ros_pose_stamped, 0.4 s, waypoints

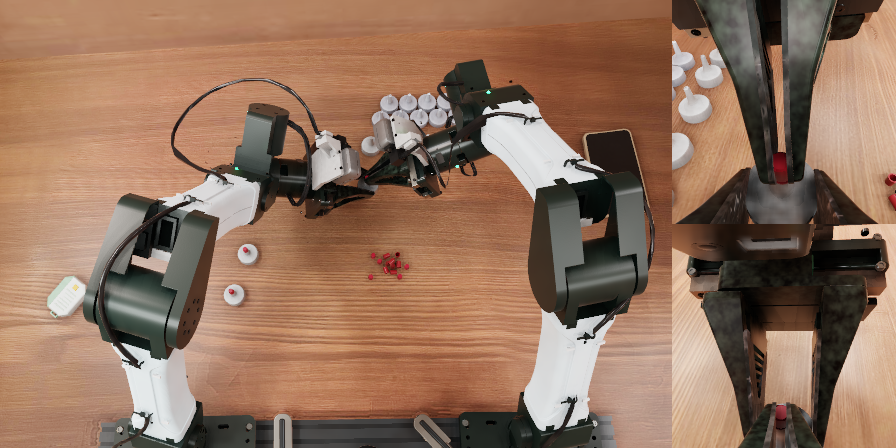R 372 -29 113, -14 88 -46, 99 11 -9, 7. L 371 -18 89, 6 -92 -39, -100 -7 0, 31. Camera 27 9 911, 32 2 -95, -1 -100 -3
right_pose: {position: {x: 0.3724, y: -0.0295, z: 0.1128}, orientation: {x: -0.587, y: -0.620, z: -0.316, w: 0.414}}
right_gripper: {position: 0.0072}
left_pose: {position: {x: 0.3710, y: -0.0178, z: 0.0889}, orientation: {x: 0.611, y: -0.570, z: 0.401, w: 0.376}}
left_gripper: {position: 0.0312}

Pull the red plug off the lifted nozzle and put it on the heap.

right_pose: {position: {x: 0.3763, y: -0.0319, z: 0.1975}, orientation: {x: -0.558, y: -0.629, z: -0.360, w: 0.404}}
right_gripper: {position: 0.0000}
left_pose: {position: {x: 0.3720, y: 0.0004, z: 0.0511}, orientation: {x: 0.640, y: -0.565, z: 0.379, w: 0.356}}
left_gripper: {position: 0.0203}
